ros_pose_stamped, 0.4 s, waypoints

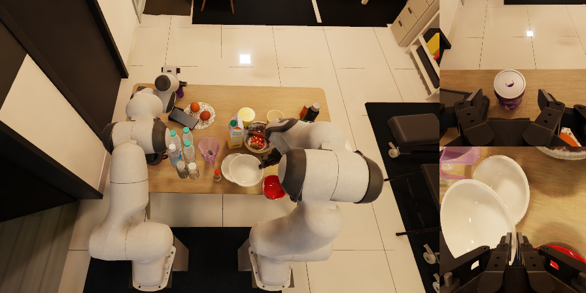R 365 -237 152, -11 47 -88, 20 -85 -48, 7. L 860 212 149, 65 -2 -76, -4 -100 0, 72. Camera -97 -11 1257, 45 -2 -89, 0 -100 2
right_pose: {position: {x: 0.3646, y: -0.2368, z: 0.1516}, orientation: {x: -0.962, y: -0.113, z: 0.027, w: 0.248}}
right_gripper: {position: 0.0072}
left_pose: {position: {x: 0.8605, y: 0.2117, z: 0.1489}, orientation: {x: 0.938, y: -0.018, z: 0.346, w: 0.006}}
left_gripper: {position: 0.0719}

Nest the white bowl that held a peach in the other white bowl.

right_pose: {position: {x: 0.3663, y: -0.2256, z: 0.1517}, orientation: {x: -0.960, y: -0.126, z: 0.034, w: 0.246}}
right_gripper: {position: 0.0002}
left_pose: {position: {x: 0.8607, y: 0.2117, z: 0.1489}, orientation: {x: 0.938, y: -0.018, z: 0.347, w: 0.006}}
left_gripper: {position: 0.0715}
